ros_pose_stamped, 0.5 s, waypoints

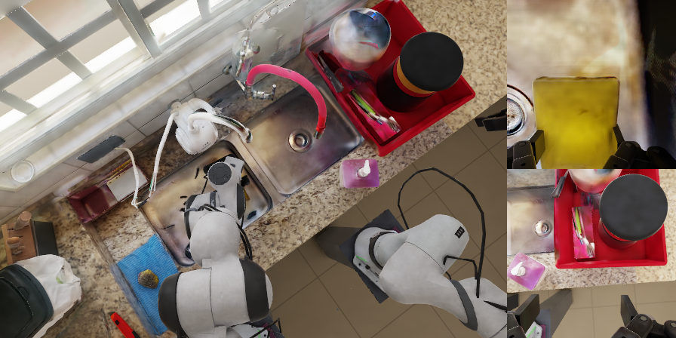R 201 -591 462, 26 -2 -97, -9 -100 0, 88. L 463 7 -87, -7 -3 -100, -16 -99 4, 70. Camera 318 16 1214, 13 -9 -99, -58 -82 0
right_pose: {position: {x: 0.2014, y: -0.5906, z: 0.4619}, orientation: {x: 0.990, y: -0.043, z: 0.131, w: 0.004}}
right_gripper: {position: 0.0880}
left_pose: {position: {x: 0.4626, y: 0.0070, z: -0.0867}, orientation: {x: 0.996, y: -0.081, z: -0.033, w: 0.018}}
left_gripper: {position: 0.0702}

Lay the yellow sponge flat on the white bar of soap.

right_pose: {position: {x: 0.2005, y: -0.5909, z: 0.4611}, orientation: {x: 0.991, y: -0.038, z: 0.131, w: 0.008}}
right_gripper: {position: 0.0882}
left_pose: {position: {x: 0.4649, y: 0.0093, z: -0.0836}, orientation: {x: 0.996, y: -0.078, z: -0.033, w: 0.019}}
left_gripper: {position: 0.0305}
